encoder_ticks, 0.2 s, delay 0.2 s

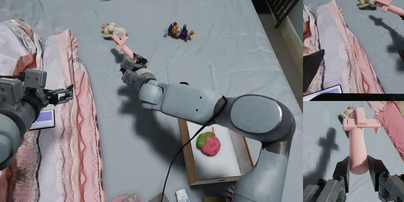R joints -132 -73 72 84 89 -12 31, 767 -37 119, 89 19 -41, 45 -51 73, 27. L joints 112 21 -100 -125 -140 32 -55, 537 203 286, 79 -13 -59, -18 -98 -2, 101. Camera 159 -13 872, 46 -10 -88, -8 -99 8
552,1217,2864,3002,3056,1912,2397,27,3318,2291,911,628,453,2407,1424,101

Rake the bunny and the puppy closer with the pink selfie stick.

526,1124,2784,2723,2892,1933,2166,0,3318,2291,911,628,453,2407,1424,101
